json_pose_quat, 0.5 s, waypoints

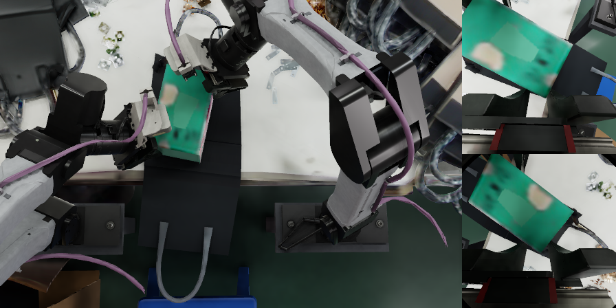R 262 -15 80, -32 57 -76, 90 43 -6, 46. L 151 89 58, 15 -77 -62, -95 -28 11, 35. Camera 5 -1 852, 16 -7 -99, -1 -100 7
{"right": {"position": [0.262, -0.015, 0.080], "rotation": [0.309, -0.509, -0.787, -0.160], "gripper": 0.046}, "left": {"position": [0.151, 0.089, 0.058], "rotation": [0.300, 0.735, -0.520, 0.314], "gripper": 0.035}}

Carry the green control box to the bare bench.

{"right": {"position": [0.238, 0.001, 0.090], "rotation": [0.355, -0.499, -0.773, -0.164], "gripper": 0.042}, "left": {"position": [0.169, 0.084, 0.080], "rotation": [0.289, 0.722, -0.522, 0.350], "gripper": 0.020}}
